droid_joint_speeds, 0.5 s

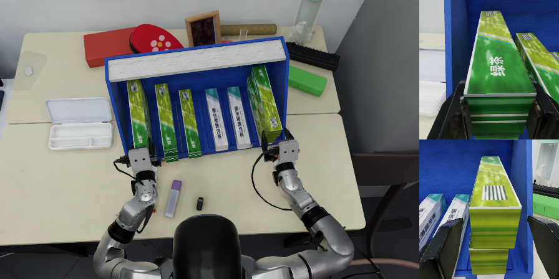R joints -30 -68 40 -6 70 -11 -20, 394 -205 153, 99 14 -7, 14 -99 2, 60. L joints -27 38 -15 -29 -53 34 50, 372 171 160, 98 16 -13, 17 -99 0, 35. Camera -12 6 1035, 40 -3 -91, -3 -100 1

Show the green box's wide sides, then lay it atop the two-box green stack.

[0.54, -0.37, -0.09, -0.16, -0.19, -0.62, 0.43, 0.26, 0.34, 0.34, 0.23, -0.39, -0.12, -0.03, -0.24, 0.71]
